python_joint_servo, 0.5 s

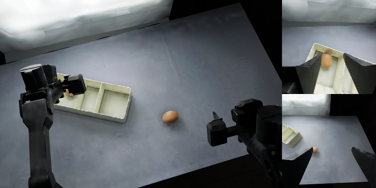R joints -1 71 73 -45 0 0, 353 -256 274, 74 -1 -67, -1 -100 1, 86. L joints -1 143 133 -40 14 -1, 633 193 116, 63 -26 -73, -16 -97 20, 47. Camera 225 29 974, 32 -9 -94, -26 -97 0
right.servo_j([-0.012, 1.237, 1.282, -0.781, 0.003, -0.007])
right.gripper.move(0.086)
left.servo_j([-0.023, 2.493, 2.322, -0.690, 0.239, -0.022])
left.gripper.move(0.047)

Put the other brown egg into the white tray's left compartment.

left.servo_j([-0.025, 2.473, 2.318, -0.684, 0.239, -0.020])
left.gripper.move(0.066)
